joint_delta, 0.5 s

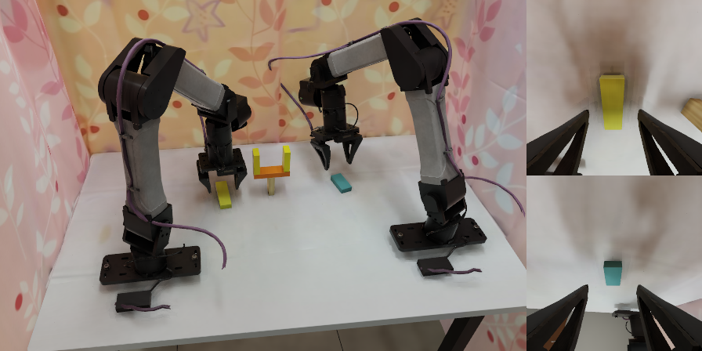R joints 30 117 83 -75 -5 15, 249 -150 57, -34 -9 -94, 24 -97 1, 62. L joints -36 97 54 -47 0 -41, 220 150 35, 0 0 -100, 8 -100 0, 62. Camera -571 159 731, 76 -11 -64, -14 -99 0

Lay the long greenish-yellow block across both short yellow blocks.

R500500500500500500499 L498519478543498499499
